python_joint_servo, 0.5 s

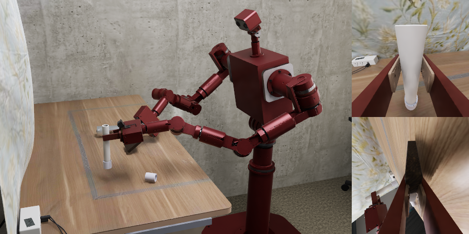R joints 157 -100 -109 -64 19 61 101, 682 -7 54, 72 46 -53, -59 0 -81, 7. L joints 16 95 -57 -48 8 29 -35, 862 235 183, 97 -21 -14, -22 -98 -1, 27. Base. Camera 1107 1738 809, -31 -89 -34, -94 33 0
right.servo_j([2.742, -1.746, -1.910, -1.119, 0.339, 1.069, 1.763])
right.gripper.move(0.007)
left.servo_j([0.273, 1.665, -0.993, -0.838, 0.142, 0.501, -0.603])
left.gripper.move(0.027)
base.move(0.000, 0.000, 0.000)

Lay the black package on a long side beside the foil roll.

right.servo_j([2.723, -1.757, -1.885, -1.112, 0.325, 1.056, 1.741])
right.gripper.move(0.000)
left.gripper.move(0.000)
